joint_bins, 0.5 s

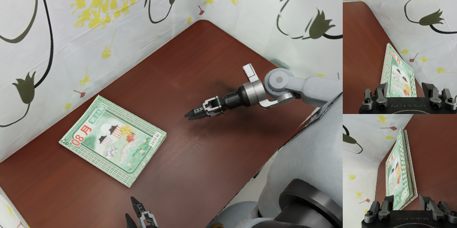R joints -82 54 13 105 91 -36 -4, 397 -63 73, 51 79 -35, 2 -42 -91, 45. L joints 134 -75 -47 -123 -79 7 19, 291 269 128, 94 -22 -28, 13 -52 85, 62. Camera 58 346 953, 37 -36 -85, -70 -72 0

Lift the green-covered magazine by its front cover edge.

154 133 95 104 138 143 123 100 124 126 155 141 91 111 138 126
